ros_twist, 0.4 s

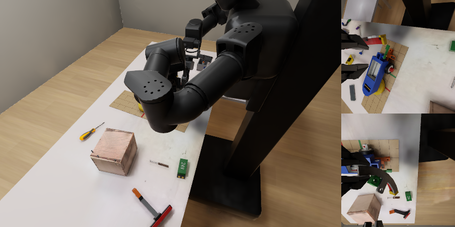R 231 -55 246, 0 52 -86, 8 85 51, 22. L 246 118 285, 6 -38 -92, 96 28 -5, 32. Camera 57 743 851, 21 -65 -73, -95 -31 0

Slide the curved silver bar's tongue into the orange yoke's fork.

right_twist: {linear: {x: -0.047, y: -0.002, z: -0.084}, angular: {x: 0.07, y: 0.59, z: -0.35}}
right_gripper: {position: 0.000}
left_twist: {linear: {x: 0.012, y: 0.061, z: -0.120}, angular: {x: -0.25, y: -0.17, z: -0.25}}
left_gripper: {position: 0.032}
